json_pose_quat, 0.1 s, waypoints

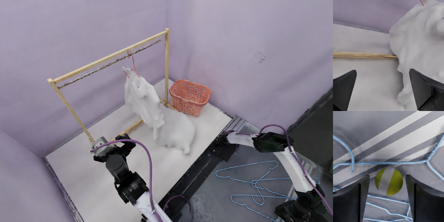R -443 -174 26, -21 12 -97, 49 87 0, 59. L 298 230 346, 93 -35 -10, -25 -83 50, 88. Camera -105 333 990, 44 -46 -77, -72 -70 0
{"right": {"position": [-0.443, -0.174, 0.026], "rotation": [0.118, -0.251, -0.960, -0.032], "gripper": 0.059}, "left": {"position": [0.298, 0.230, 0.346], "rotation": [0.285, 0.739, 0.063, 0.607], "gripper": 0.088}}

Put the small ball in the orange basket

{"right": {"position": [-0.442, -0.173, 0.017], "rotation": [0.116, -0.252, -0.960, -0.033], "gripper": 0.058}}
